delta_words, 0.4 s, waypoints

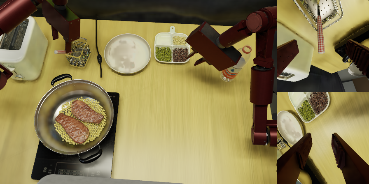R 206 736 463, -31 93 21, 77 38 -52, 31. L -291 727 529, -22 95 -21, 68 -1 -73, 75. Camera 903, 0 91 41, 100 0 0

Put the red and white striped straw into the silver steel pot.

R close 1 L left 17 down 35 near 11 ccw 7 close 35
